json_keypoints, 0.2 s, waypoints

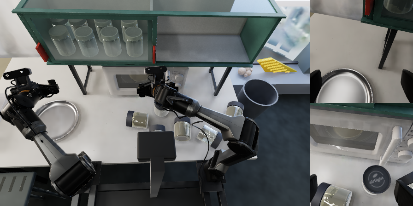R 279 -26 295, 69 13 -71, 12 -99 -6, 98. L 250 431 338, 79 24 -56, 30 -96 0, 98. Camera -197 -5 918, 54 -3 -84, -1 -100 2
{"right": {"points": [196.5, -40.8, 380.1, 272.4, 32.7, 298.3, 286.0, -83.9, 290.7]}, "left": {"points": [154.5, 401.5, 404.4, 267.3, 374.2, 337.8, 232.4, 487.0, 337.3]}}

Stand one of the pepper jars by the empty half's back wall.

{"right": {"points": [183.0, -50.0, 336.9, 227.5, 27.1, 236.9, 243.2, -89.9, 224.2]}, "left": {"points": [108.4, 369.3, 372.7, 223.1, 363.8, 303.7, 165.7, 468.3, 302.8]}}
